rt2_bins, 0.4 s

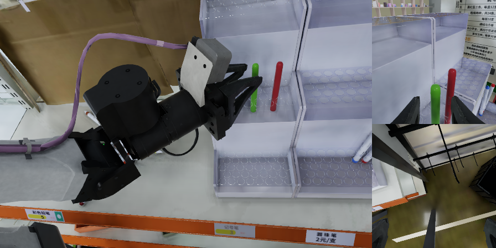R 275 -353 302, 45 1 -89, -1 -100 -2, 90. L 340 85 239, 80 -59 -4, -59 -80 0, 28. Camera 57 6 550, 47 35 -81, 37 -91 -18

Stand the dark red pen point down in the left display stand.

0 128 128 128 128 128 128 0 108 158 136 144 171 144 174
